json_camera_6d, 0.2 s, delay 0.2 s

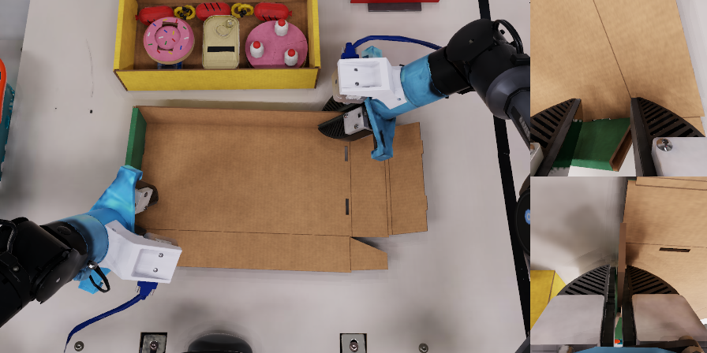R 98 -83 716, -63 24 74, 2 96 -29, 4. L -176 56 663, 16 -8 98, -38 91 14, 40. Camera 834, -1 -27 -96
{"right": {"position": [0.098, -0.083, 0.716], "rotation": [0.780, 0.163, 0.605, 0.023, 0.958, -0.287], "gripper": 0.004}, "left": {"position": [-0.176, 0.056, 0.663], "rotation": [0.911, 0.395, -0.118, -0.379, 0.915, 0.139], "gripper": 0.040}}

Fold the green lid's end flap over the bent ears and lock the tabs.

{"right": {"position": [0.104, -0.087, 0.719], "rotation": [0.785, 0.192, 0.589, -0.018, 0.957, -0.288], "gripper": 0.000}, "left": {"position": [-0.176, 0.060, 0.663], "rotation": [0.913, 0.390, -0.121, -0.376, 0.918, 0.125], "gripper": 0.042}}
